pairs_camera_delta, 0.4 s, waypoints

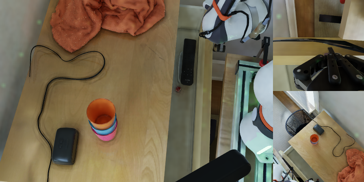R 287 -152 1195, -1 46 89, -12 88 -45, 0. Camera 967, 0 -44 -90

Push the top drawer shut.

position x=-96 y=-11 z=+13 rotation rx=+1.8 ry=-5.6 rz=+3.5
